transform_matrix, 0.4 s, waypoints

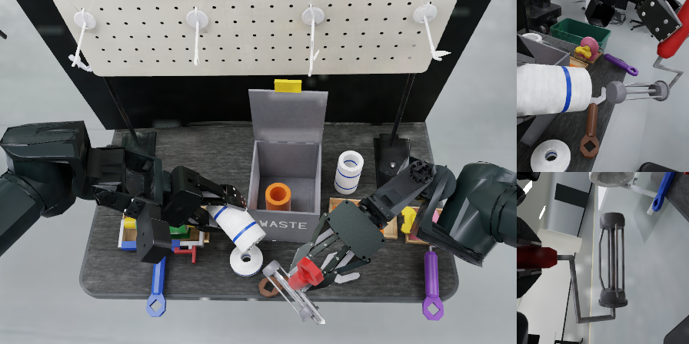R 345 -31 248, -57 75 -33, -73 -65 -22, 22. L 473 87 191, 2 -76 -65, -31 61 -72, 50. Camera 145 -1 865, 52 5 -85, 1 -100 -5
right matrix: 0.380 -0.727 -0.572 0.345 -0.116 -0.651 0.751 -0.031 -0.918 -0.219 -0.331 0.248; gripper: 0.022
left matrix: -0.950 -0.313 0.017 0.473 -0.216 0.614 -0.759 0.087 0.228 -0.725 -0.650 0.191; gripper: 0.050

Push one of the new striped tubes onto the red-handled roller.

right matrix: 0.380 -0.730 -0.568 0.347 -0.118 -0.647 0.753 -0.032 -0.917 -0.219 -0.332 0.248; gripper: 0.000
left matrix: -0.950 -0.313 0.008 0.460 -0.209 0.616 -0.760 0.077 0.233 -0.723 -0.650 0.186; gripper: 0.009
